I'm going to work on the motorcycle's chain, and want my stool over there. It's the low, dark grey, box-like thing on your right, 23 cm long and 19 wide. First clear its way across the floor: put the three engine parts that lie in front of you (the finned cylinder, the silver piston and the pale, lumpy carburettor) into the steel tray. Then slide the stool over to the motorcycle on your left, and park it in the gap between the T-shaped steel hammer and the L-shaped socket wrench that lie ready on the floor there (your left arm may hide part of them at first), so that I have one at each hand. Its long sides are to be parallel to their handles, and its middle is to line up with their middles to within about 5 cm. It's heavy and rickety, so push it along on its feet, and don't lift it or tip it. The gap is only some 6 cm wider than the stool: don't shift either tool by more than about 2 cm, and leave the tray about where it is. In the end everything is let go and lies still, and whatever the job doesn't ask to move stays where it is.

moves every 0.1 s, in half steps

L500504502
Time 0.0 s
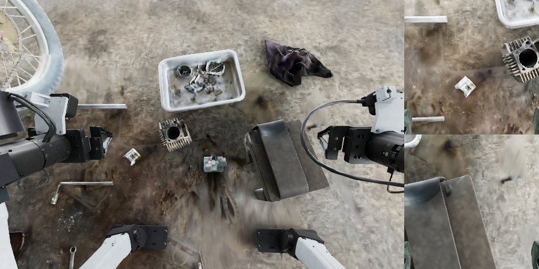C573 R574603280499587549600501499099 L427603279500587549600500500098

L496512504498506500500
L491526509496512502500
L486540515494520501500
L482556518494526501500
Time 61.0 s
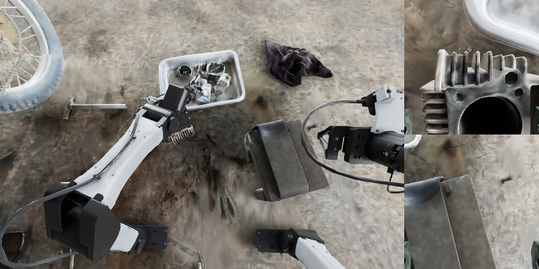C573 R574603280499587549600501499098 L464659307485594531589499546097

L492546481485500504500
L492546481487500505500
L492546481487500505500
L490546481485500504500
L492546481485500504500
L492546481485500504500
L492546481485500504500
L492546481485500504500
L500500500500500500500
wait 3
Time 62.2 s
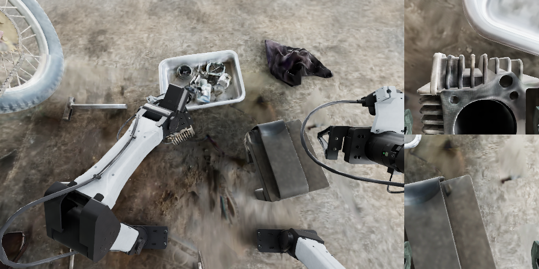C573 R574603280499587549600501499098 L464659307484594531589499546097

hold
L499500492496502502500
L498498484493502505500
L500498486494502503500
L501498492
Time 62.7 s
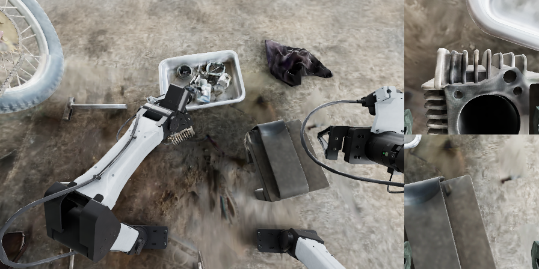C573 R574603280499587549600501499098 L464659306483594530589501546097

hold
L500500498
L502502498
L500506498
L502510498
L500516496
L501520494
L499526494
L499530494
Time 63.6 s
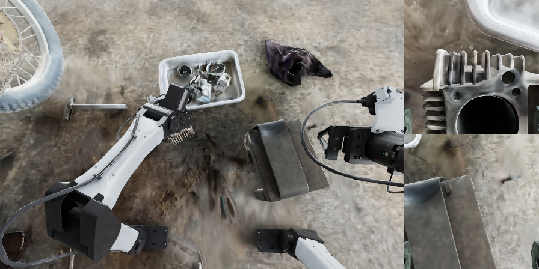C573 R574603280499587549600501499098 L464659306484594530589501546097

L497530490
L497530488494502503500
L498528486494502503500
L496530485494502503500
L496530485494500503500
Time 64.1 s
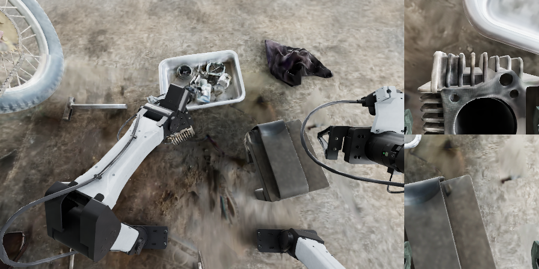C573 R574603280499587549600501499098 L464659307484594531589500546097

L496530485494500503500
L494528483492500503500
L494528483492502503500
L494526481492502503500
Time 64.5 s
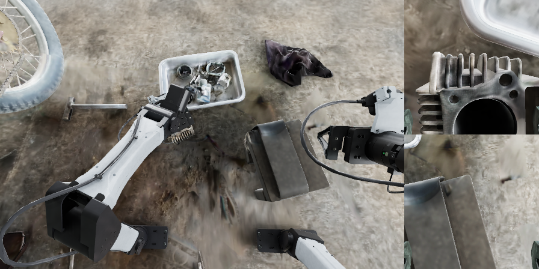C573 R574603280499587549600501499098 L465659307484593532589499546097

L494526481492500503500
L492526481490500503500
L492526481490500503500
L492526481490500503500
L495502477493500505500
L497480473495500506500
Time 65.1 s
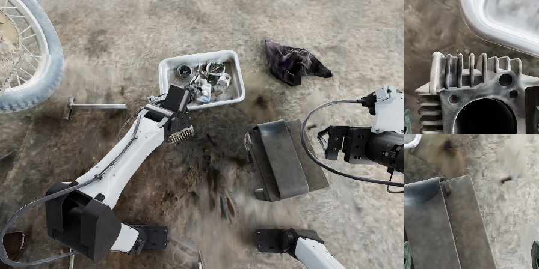C573 R574603280499587549600501499098 L465659307483593532589500546097

L498482478
L502486486
L501488490
L501488490
L501488490
L501488490
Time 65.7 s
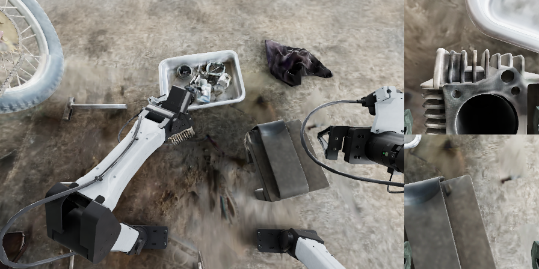C573 R574603280499587549600501499098 L464658306481593532588502547097

L501488490
L501488492
L502490496
L504490500
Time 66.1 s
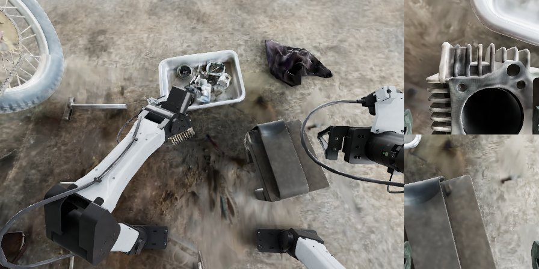C573 R574603280499587549600501499098 L464658304481593530589503546097

L504490502
L504490502
L504492502
L502492502
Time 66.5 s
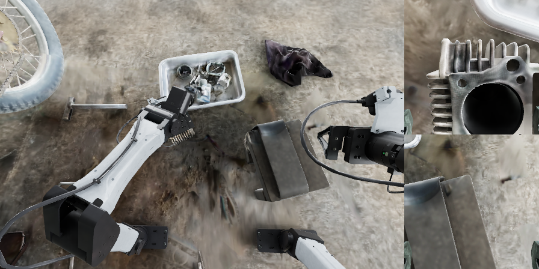C573 R574603280499587549600501499098 L464658304481594529589503545097

L502494504
L500496504
L500498504
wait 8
L500506500498500500500
L502512498
L502514498496500502500
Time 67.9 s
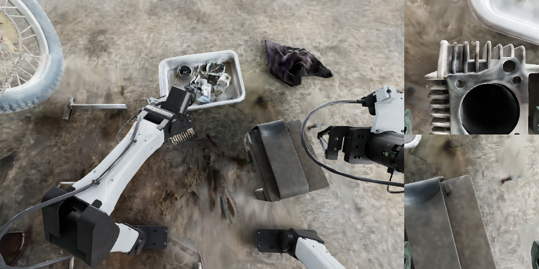C573 R574603280499587549600501499098 L465657304482594530589502545097

L500520496494500503500
L501526494492500503500
L500526496492500503500
L499530494490500503500
L499534494489500505500
L499534494489500505500
L499532494489500505500
L501530494490500503500
